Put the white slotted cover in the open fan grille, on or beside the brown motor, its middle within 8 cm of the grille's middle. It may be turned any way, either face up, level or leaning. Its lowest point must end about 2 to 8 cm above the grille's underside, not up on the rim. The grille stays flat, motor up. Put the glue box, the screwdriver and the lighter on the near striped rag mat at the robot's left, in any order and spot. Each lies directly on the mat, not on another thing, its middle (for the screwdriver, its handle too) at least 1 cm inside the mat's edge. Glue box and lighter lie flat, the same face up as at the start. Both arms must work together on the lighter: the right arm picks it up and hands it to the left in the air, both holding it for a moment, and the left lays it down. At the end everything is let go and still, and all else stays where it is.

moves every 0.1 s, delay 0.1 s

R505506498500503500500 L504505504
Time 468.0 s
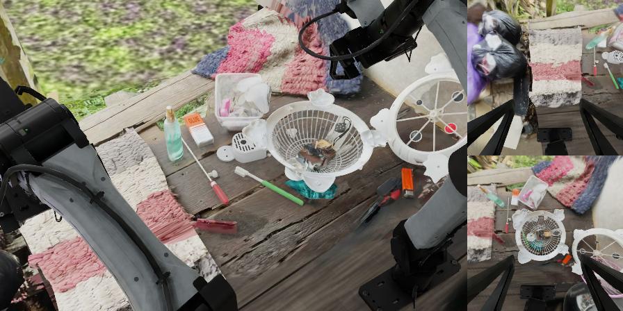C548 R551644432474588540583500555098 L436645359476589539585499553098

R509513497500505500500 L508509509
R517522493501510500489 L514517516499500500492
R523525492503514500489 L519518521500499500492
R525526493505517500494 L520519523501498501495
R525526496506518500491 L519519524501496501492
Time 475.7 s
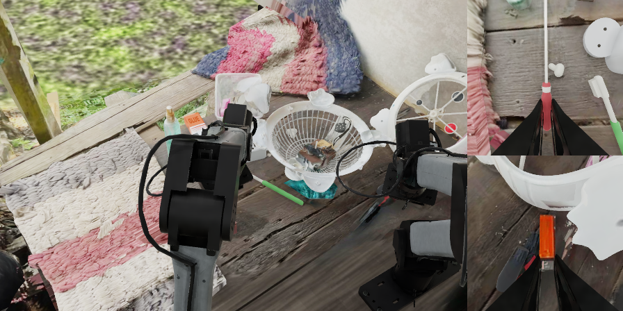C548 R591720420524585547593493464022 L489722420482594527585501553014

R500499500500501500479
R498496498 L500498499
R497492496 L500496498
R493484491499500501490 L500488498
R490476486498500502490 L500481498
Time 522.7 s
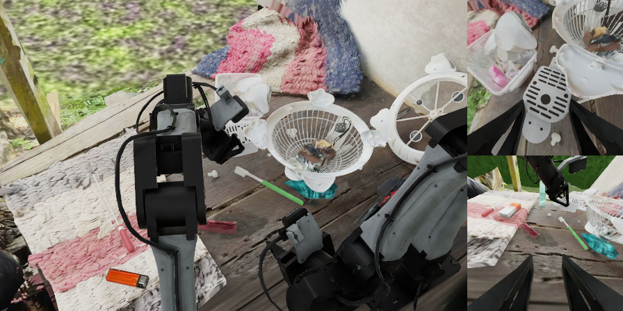C548 R518703380444534576578491562044 L497706444555568548561506421065

L499502501
L499502501
L499502501
L499502501
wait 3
L498501495
L496501489499501501490
L491500475499502502490
L488492466500503502490
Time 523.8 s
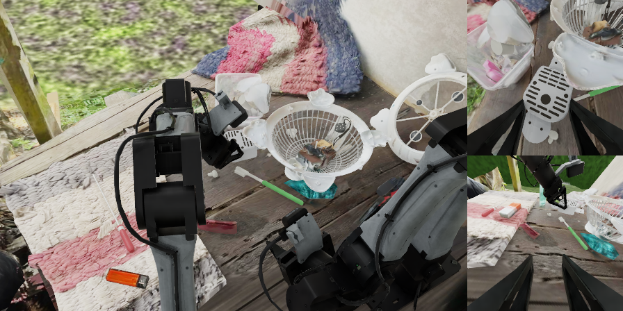C548 R518703380444534576578491562044 L496709440554570546561504421065

L489487468502503502490
L490485469503504502490
L491489465501505502490
L492494464500505502490
L491493461499506502490
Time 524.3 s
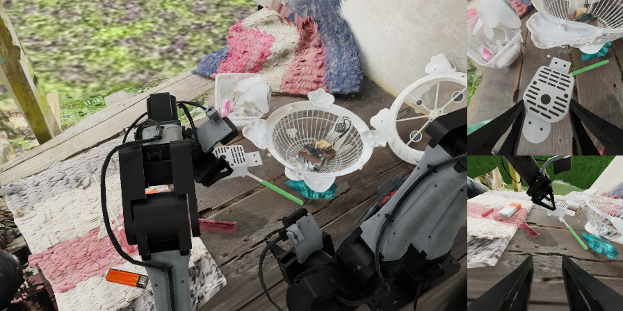C548 R518703380444534576578491562044 L491706427553572545559506420065

L491491459499506501490
L494491464499506501490
L497484466499508500490
L501478468499509500490
L506468471498511500490
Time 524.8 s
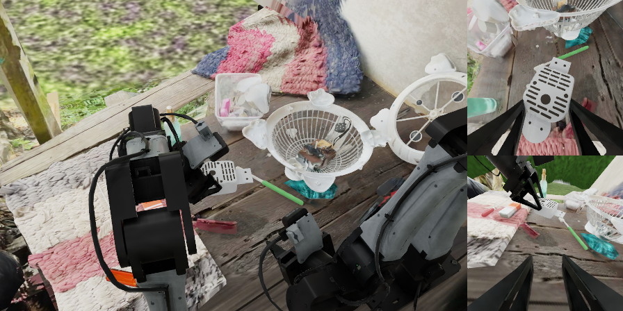C548 R518703380444534576578491562044 L486702414553573542554509416065

L510460474497513499490
L517450485497514498490
L521442494497515497490
L529446498496515497490
L537457499494514496490
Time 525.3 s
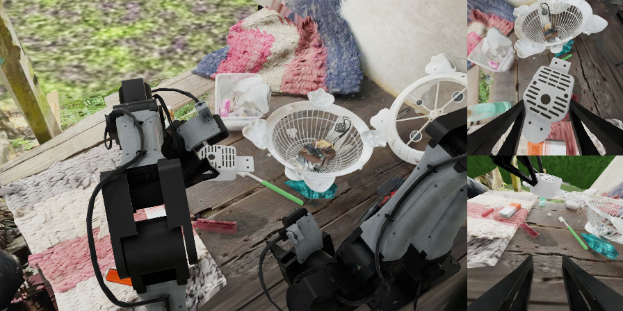C548 R518703380444535576578491562044 L488680414557572539542516410065

L545482500490512495490
L547498503488509496490
L536505502489506497490
L534509506491502497490
L534512510492500498490
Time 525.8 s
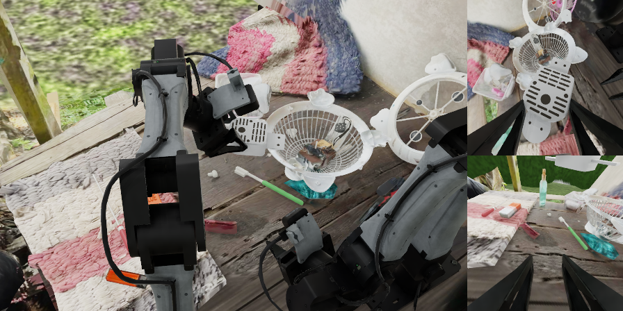C548 R518703380444535576578491562044 L503673418563572529529512405065

L537514515493499498490
L541516521495499499490
L539518524496499500490
L538518526497498501490
L525515520498497501490
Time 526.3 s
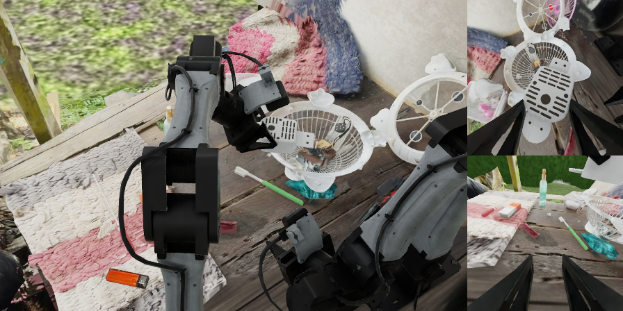C548 R518703380444535576578491562044 L518677424565572524528507404065

L526516519498497501490
L528517521498497501490
L534520525498497501490
L538525524498498501490
L536527522498498502490
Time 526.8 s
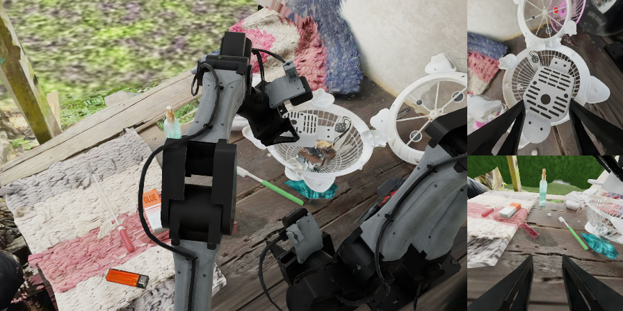C548 R518703380444535576578491562044 L530682431566572524528507404065

L524521517498497502490
L516521515499497502490
L511522512499497501490
L508519510
L507523507
